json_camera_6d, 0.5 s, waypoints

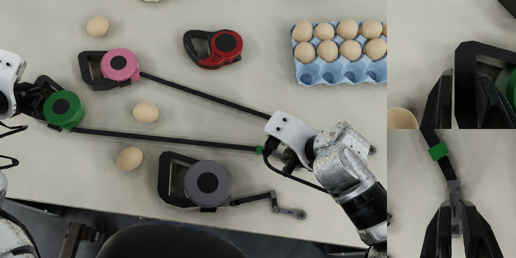R 177 56 693, -25 17 95, 58 -76 29, 9. L -317 -81 734, 26 -32 91, 92 36 -14, 19. Camera 685, 0 -34 -94
{"right": {"position": [0.177, 0.056, 0.693], "rotation": [-0.774, -0.626, -0.096, 0.581, -0.762, 0.286], "gripper": 0.009}, "left": {"position": [-0.317, -0.081, 0.734], "rotation": [0.284, -0.875, -0.392, 0.922, 0.361, -0.137], "gripper": 0.019}}

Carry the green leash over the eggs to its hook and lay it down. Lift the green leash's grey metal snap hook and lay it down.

{"right": {"position": [0.179, 0.051, 0.680], "rotation": [-0.782, -0.615, -0.099, 0.569, -0.770, 0.288], "gripper": 0.000}, "left": {"position": [-0.317, -0.084, 0.723], "rotation": [0.284, -0.880, -0.382, 0.924, 0.358, -0.138], "gripper": 0.000}}
